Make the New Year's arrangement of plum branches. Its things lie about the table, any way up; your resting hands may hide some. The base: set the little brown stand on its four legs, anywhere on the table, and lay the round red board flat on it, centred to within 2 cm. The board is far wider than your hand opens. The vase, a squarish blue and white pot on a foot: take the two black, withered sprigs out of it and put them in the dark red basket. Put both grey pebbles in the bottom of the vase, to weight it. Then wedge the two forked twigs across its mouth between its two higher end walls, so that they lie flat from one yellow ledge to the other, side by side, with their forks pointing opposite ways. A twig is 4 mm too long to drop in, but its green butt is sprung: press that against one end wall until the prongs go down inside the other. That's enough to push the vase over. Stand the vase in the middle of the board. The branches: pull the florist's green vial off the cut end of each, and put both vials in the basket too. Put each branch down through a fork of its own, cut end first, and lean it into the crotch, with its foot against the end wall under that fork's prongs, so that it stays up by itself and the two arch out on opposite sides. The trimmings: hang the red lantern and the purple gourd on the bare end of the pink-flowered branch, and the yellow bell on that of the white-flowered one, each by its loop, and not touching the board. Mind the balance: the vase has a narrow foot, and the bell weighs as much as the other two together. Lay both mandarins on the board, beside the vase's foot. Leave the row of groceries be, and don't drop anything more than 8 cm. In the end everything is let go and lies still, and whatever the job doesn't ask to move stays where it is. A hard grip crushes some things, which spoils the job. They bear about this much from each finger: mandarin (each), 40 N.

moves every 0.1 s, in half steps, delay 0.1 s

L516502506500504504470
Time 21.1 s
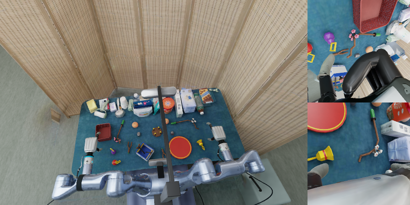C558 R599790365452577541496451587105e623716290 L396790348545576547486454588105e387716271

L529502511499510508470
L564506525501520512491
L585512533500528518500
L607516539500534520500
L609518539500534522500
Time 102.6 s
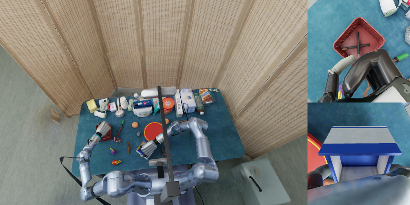C558 R480802340475594523434501425094e567714343 L395797374473594521562500578014e406758262

R538450580500560498490
R538456586500566500490
R542466587498568500490
R544474587496568500490
R548488587494570501490
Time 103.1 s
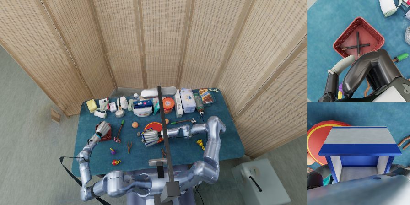C558 R490791363492593535404501473094e587718335 L395797374473594521562500578014e406758262

R546500585494570501490
R539518568492558501490
R529530555498542502490
R514540525500520500490
R505542509500506500490
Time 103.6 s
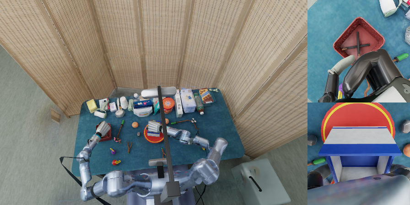C558 R498797378505595531401500516094e594750319 L395797374473594521562500578014e406758262

R500528500
R500514498
R500504500
hold
R500502500500500498515
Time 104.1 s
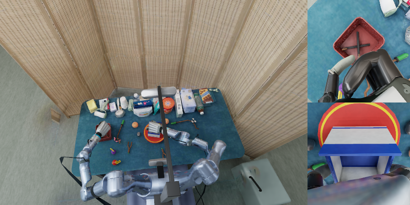C558 R498801378505595531401500516094e593753317 L395797374473594521562500578014e406758262

R500502500500500498515
R500500500500500500513
R500500500500500500505
hold
hold
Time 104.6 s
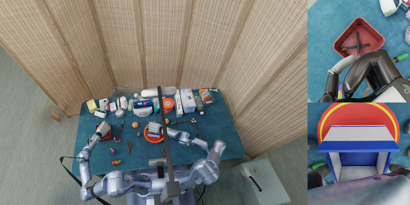C558 R498800378505595531401500516098e593752317 L395797374473594521562500578014e406758262

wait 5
R500492498 L516506502496500496536
R498482496 L534512501495500491536
R498464496 L572524505489502485518
R499452494 L602534506482500478505
R500460496 L622538510480502476500
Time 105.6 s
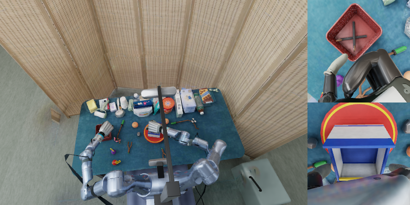C558 R497794376505595531401500516098e593751318 L407802374485598511561500580046e407758265

R500474498 L624538510482502476500
R500488500 L626540509482502474500
R500494500 L626540509481504474500
L624540508481502474500
L622544506481502474500
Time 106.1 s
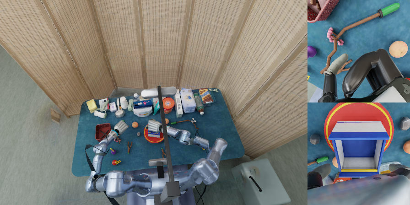C558 R497791376505595531401500516098e594750319 L438812377509599494560500580046e410762274

L620544506481502474500
L614542503481500474500
L582530502486500482500e509500535
L554520501491502489500e491490525
L520512502
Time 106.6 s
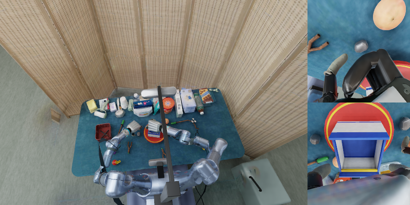C558 R497791376505595531401500516099e594750319 L462820378527594480560499580046e416766283

L506506499
hold
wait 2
L500506500
L500512500
L500524500
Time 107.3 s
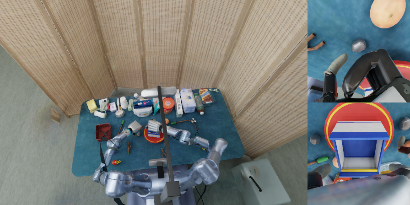C558 R497791376505595531401500516099e594750319 L462822378527594480561500580046e416765284

L502534500498502498500e493492509
L502538498e491490513
L496538500498502502500
L498528500
L502518500
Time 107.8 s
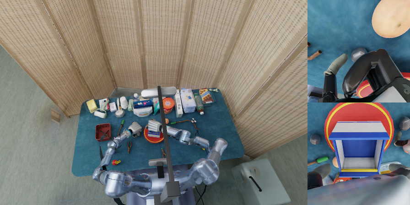C558 R497791376505595531401500516099e594750319 L462830378526594479562500578046e415764286

L502508500
L504502500e496496504
L504500500500502498460e494494503
L500502500500502500460
L498502500500500500470
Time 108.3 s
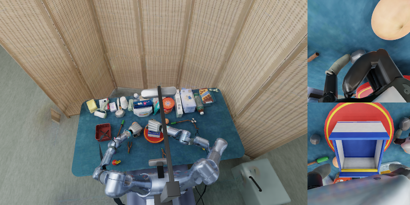C558 R497791376505595531401500516099e594750319 L462830378527594479563500578033e415764287

L498502500500500500471
L500502498500500500471
L500492498
L500482498
L500464502
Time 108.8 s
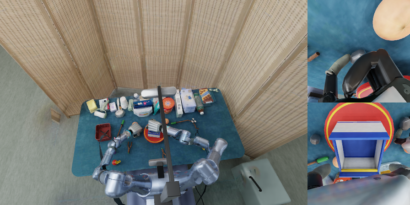C558 R497791376505595531401500516099e594750319 L462829378527594478562500578033e414763287

L500450502
L500456502e471474505
L500470502e478480504
L500486502
L502492502
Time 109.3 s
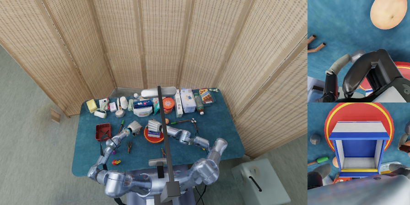C558 R497791376505595531401500516099e594749319 L462821378527594478562500578033e409759287

L502496500
hold
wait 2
R514494503 L508482499498500502490
R527488509 L514466499496498504490
R545480517 L522446500495500508490
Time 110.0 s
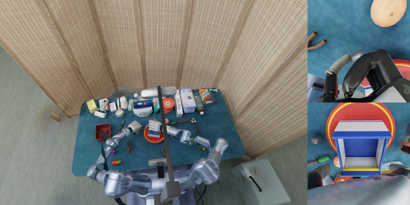C558 R500790377505595531401500516099e597746319 L463818377527593476561502579033e409757289

R555476518 L528436499493500507490
R560474520 L532428499493502507490
R539484512 L520452498495502506490
R543484514 L524456500495502508490
R555478516 L533450495491500507490
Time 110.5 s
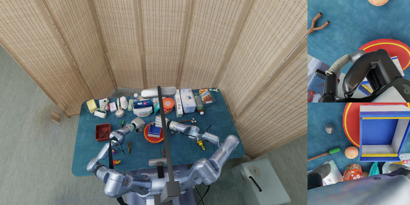C558 R512784381505595531401500515099e606729320 L469805376522592469559513579033e409753298

R566474523 L544436498493502507490
R545482515 L528456499495502506490
R545480517 L534462501495504508490
R551478517 L546460499489502509490
R562470526507496495500 L558452502491504509490
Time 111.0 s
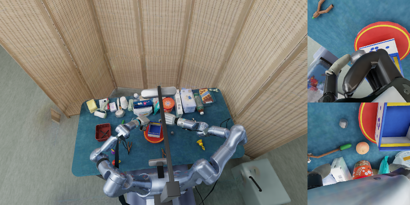C558 R526778385504596529402499517099e607701321 L480793375517591462560522577033e414746312

R541480516504496496500 L538466502495504508490
R531484513504498496500 L540484502495504508490
R527488509 L548498501493502509490e556486542
R521490508 L538500500495502506490e545494529
R508496505 L519518496
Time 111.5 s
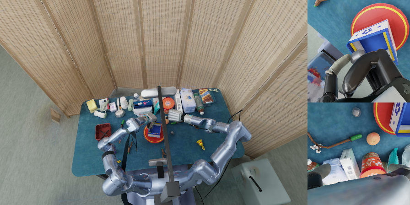C558 R535774388506595531401501517099e603689321 L492788375509590457560529574033e424740323

L504532500498500502490
L504530496
L502524498
L502522500
L502522498
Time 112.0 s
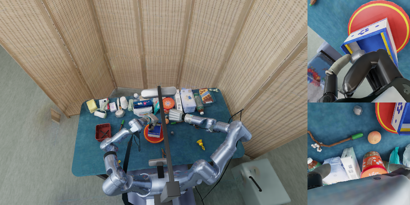C558 R535774388506595531401501516099e603688320 L492794376508590456560530574033e426743323

L502518498
L500516500
L500512500
L500512500
L500514500
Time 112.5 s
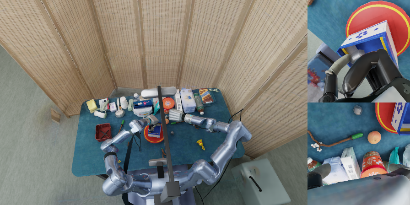C558 R535774388506595531401501516099e603688321 L492797376508590456560530574033e426745322

L500512498
L500506498
hold
L502502500500500500520
L502502500500500500520
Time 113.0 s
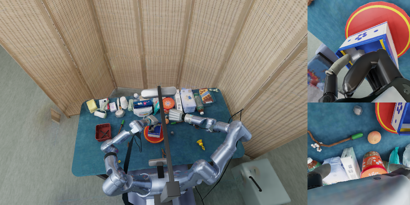C558 R535774388506595531401501516099e603688321 L492799376508590456560531574033e427745321

L502502498500500500516
L500500500498500500505
hold
hold
hold
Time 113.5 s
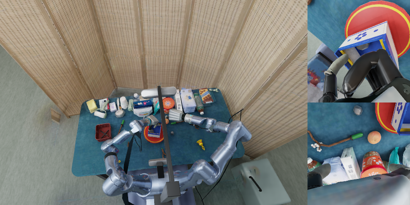C558 R535774388506595531401501516099e604689321 L492799375508589456560531574042e427745321

hold
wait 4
R499518494496508504460 L500490498
R499536490491516507460 L500478498
R500574480479536514473 L502456500
R494576479476540518490 L502440500
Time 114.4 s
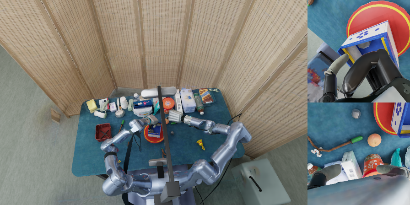C558 R535781389507595529404499527056e605696321 L492795375508589455560532574042e427743323

R495574467470536519500 L502458502
R497592468466548523500e463522547 L500474502
R499620466461560524500e450546559 L500478498
R502626464464558520500 L502482502
R499616468468554519500 L500494500
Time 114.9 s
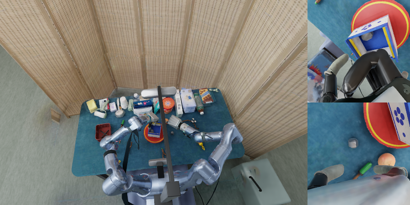C558 R534807381494600500425496566051e604713327 L492787376508589456560531574043e427738325

R498582478477540514500
R498552484485524509500
R498522496493512505500
R502508498
hold
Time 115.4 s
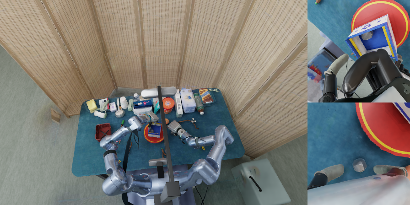C558 R534819377486598490440499580051e599725329 L492786375508589456560531574043e427738325

hold
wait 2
R500506500
R500510500
R498522500
R500534500
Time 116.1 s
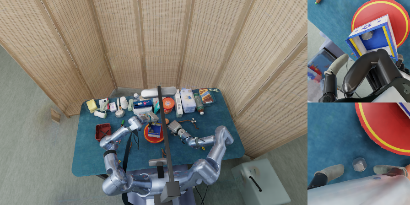C558 R534821378485598490441499581051e599727329 L492786375508589456560531574043e427738325

R500538498
R500536498
R500526498
R500518498
R500510498
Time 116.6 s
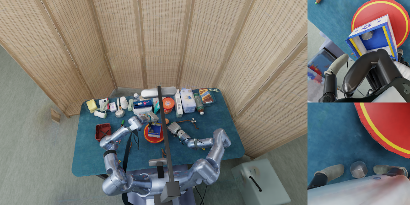C558 R534828378485598490441499581051e598733327 L492786375508589456560531574043e427738325

R500504498
R500502498500500500460
R500502498500500500460
R500502498500500500477
R500500498500500500476
